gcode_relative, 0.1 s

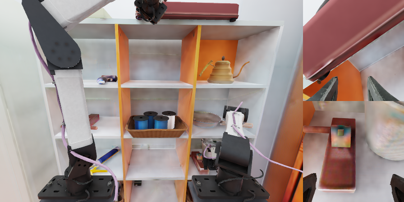R 383 -375 104, 84 1 -54, 2 -100 2, 86. L 290 15 890, 100 1 -6, -3 -80 -61, 33. Camera -299 13 676, 97 -1 -24, -1 -100 1

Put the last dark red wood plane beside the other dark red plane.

T1 G91 G1 X0.8 Y-0.8 Z-1.0 A0.1 B-0.4 C-0.2 S86.5
T2 G91 G1 X0.0 Y0.0 Z0.0 A0.0 B0.0 C0.0 S33.5
